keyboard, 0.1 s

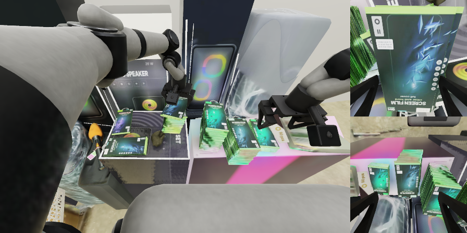R 295 300 255, 0 99 10, -100 0 0, 89. L 13 393 472, -1 100 1, -96 -2 28, 89. Base. Camera 520, 0 72 70, 100 0 0

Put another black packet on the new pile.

L> d1 x13
